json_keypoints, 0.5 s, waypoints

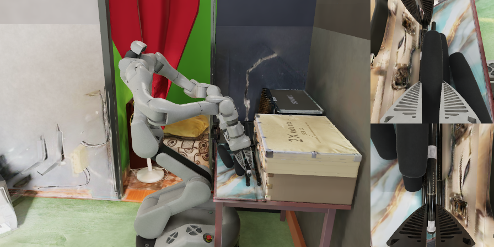R 333 -318 84, 35 -1 -94, 94 -2 35, 18. L 293 -101 99, 44 -32 -84, -88 1 -47, 44. Base. Camera 181 -1789 840, -10 93 -34, 99 11 0
{"right": {"points": [290.2, -317.3, 196.8, 314.7, -318.1, 77.8, 350.4, -318.8, 91.2]}, "left": {"points": [240.1, -62.7, 198.8, 265.2, -101.3, 83.5, 321.6, -101.6, 113.6]}, "base": [0.0, 0.0, 0.000]}

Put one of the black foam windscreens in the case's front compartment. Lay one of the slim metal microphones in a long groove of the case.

{"right": {"points": [287.9, -265.9, 203.8, 321.5, -268.9, 88.2, 340.1, -269.1, 95.3]}, "left": {"points": [243.2, 58.0, 226.8, 247.3, 19.9, 110.4, 295.5, 18.3, 123.3]}}
